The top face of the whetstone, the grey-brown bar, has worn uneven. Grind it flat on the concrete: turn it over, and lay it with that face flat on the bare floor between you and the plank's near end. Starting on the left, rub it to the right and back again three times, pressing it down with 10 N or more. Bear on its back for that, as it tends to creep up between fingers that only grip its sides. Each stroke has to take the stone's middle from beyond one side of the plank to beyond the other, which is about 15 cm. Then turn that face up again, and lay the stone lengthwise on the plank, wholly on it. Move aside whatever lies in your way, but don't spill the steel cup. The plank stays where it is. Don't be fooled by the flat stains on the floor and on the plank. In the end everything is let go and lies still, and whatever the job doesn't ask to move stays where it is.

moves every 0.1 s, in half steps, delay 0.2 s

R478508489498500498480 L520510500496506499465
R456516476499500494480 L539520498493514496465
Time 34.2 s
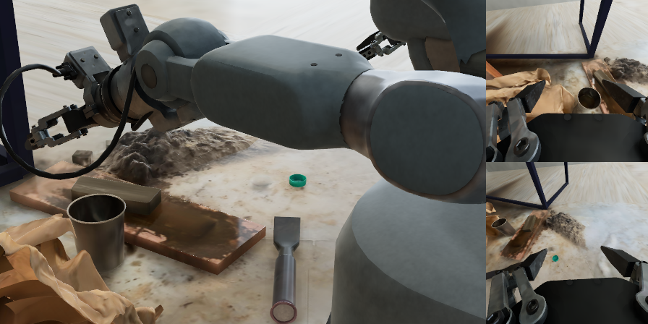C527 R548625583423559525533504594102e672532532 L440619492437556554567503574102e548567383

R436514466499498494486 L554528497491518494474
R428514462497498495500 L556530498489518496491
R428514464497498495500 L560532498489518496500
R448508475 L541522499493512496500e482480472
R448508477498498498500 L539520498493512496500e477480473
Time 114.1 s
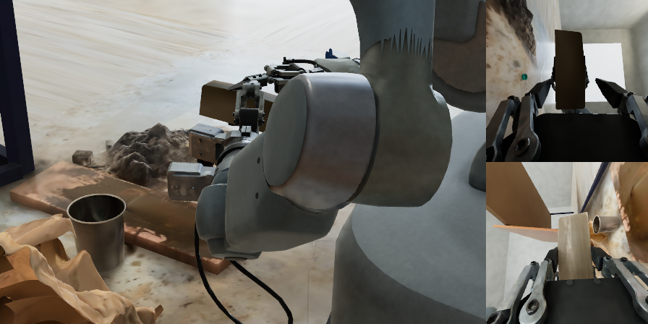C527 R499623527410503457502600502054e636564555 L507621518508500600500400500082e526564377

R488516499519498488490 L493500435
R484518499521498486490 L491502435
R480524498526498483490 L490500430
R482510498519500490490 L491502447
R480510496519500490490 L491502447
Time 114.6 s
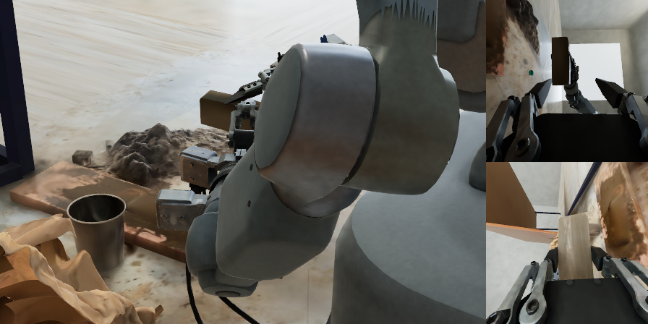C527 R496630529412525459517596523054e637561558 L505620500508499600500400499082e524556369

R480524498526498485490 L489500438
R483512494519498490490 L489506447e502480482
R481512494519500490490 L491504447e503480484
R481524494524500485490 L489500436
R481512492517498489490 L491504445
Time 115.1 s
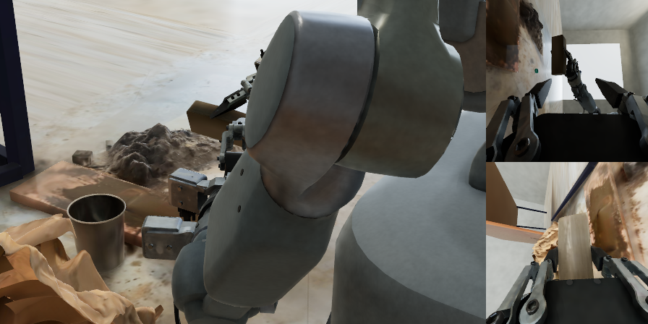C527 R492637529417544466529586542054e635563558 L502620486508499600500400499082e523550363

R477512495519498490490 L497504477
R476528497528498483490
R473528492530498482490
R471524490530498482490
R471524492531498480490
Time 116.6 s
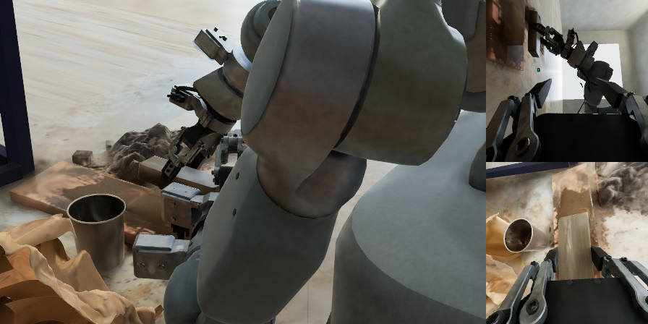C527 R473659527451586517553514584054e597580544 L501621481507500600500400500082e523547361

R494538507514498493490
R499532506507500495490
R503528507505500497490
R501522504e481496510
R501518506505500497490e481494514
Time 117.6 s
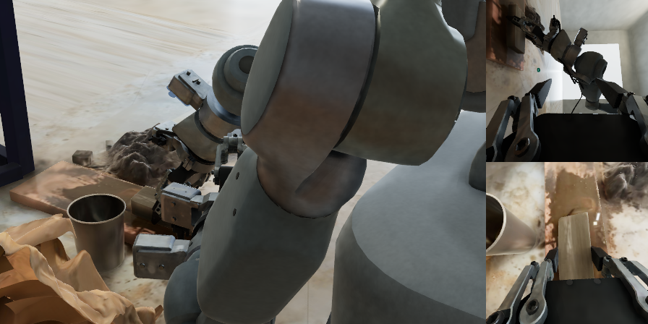C527 R472672528458587526553501585054e583580543 L501621481507500600500400500082e523547361

R501502504504500499523e490496510
R503502507504500499519
R509508504502500498506
R511508506
R509506504
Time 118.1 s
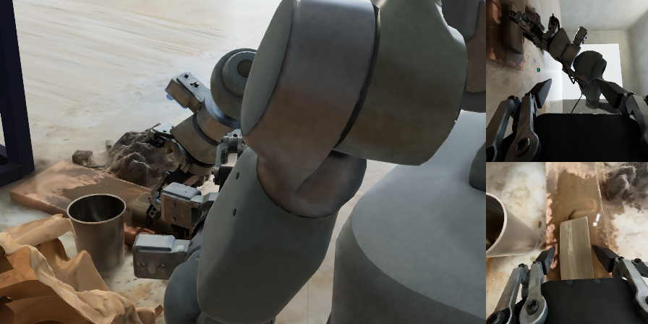C527 R471672527457586526553501585075e582579544 L501621481507500600500400500082e523547361

R506504501
hold
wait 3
R509482496
R519462490
R526436475
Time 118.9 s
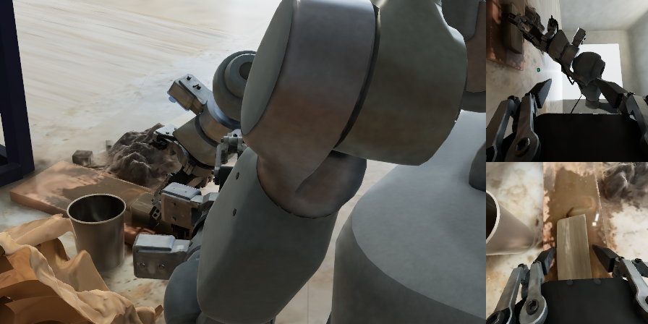C527 R473672528458586528553499584075e584579544 L501621481507500600500400500082e523547361

R531418468
R534410466
R534410466
R517444477
R503478488
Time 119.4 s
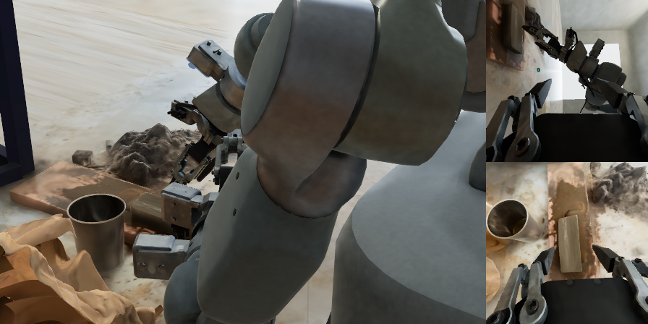C527 R482654523459587528553498584075e591580546 L501621481507500600500400500082e523547361

hold
hold
hold
hold
hold
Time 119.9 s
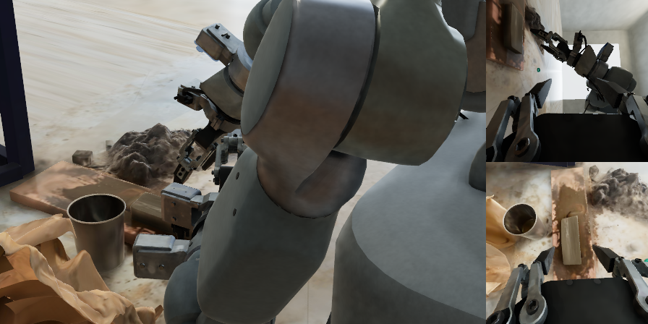C527 R482652521458586527553500585075e593580546 L501621481507500600500400500082e523547361

hold
hold
hold
hold
hold
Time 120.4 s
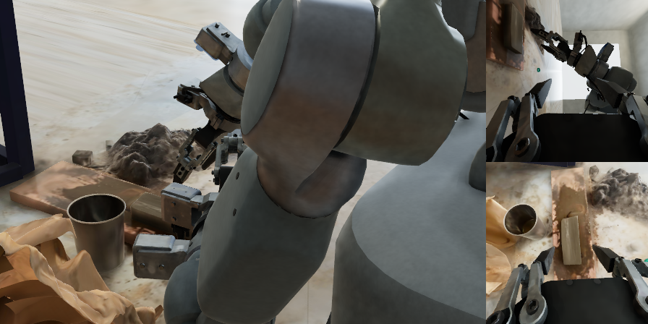C527 R482651521458586527553500585075e593580546 L501621481507500600500400500082e523547361

hold
hold
hold
hold
hold
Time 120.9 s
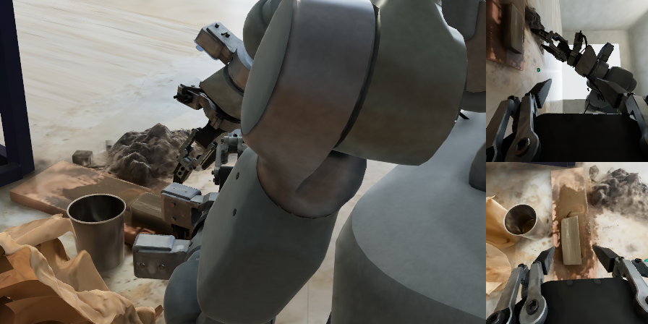C527 R482651521458587527553500585075e593580546 L501621481507500600500400500082e523547361

done
